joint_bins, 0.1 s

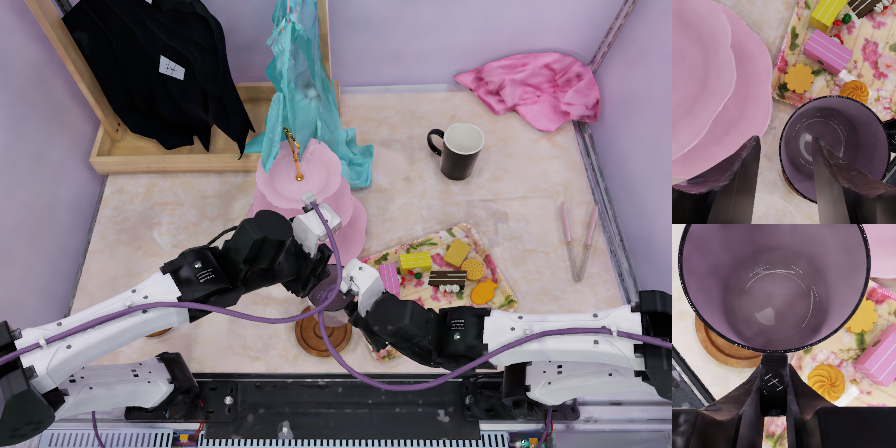R joints 78 63 30 -4 23 16, 123 -20 102, 54 63 -56, 76 -65 0, 13. L joints -55 62 48 -23 -4 -3, 194 46 175, 52 -61 -59, -76 -65 0, 38. Camera -180 -23 954, 50 4 -86, 1 -100 -5

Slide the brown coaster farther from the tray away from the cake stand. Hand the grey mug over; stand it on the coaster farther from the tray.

128 128 128 128 128 128 0 128 129 124 131 128 128 109
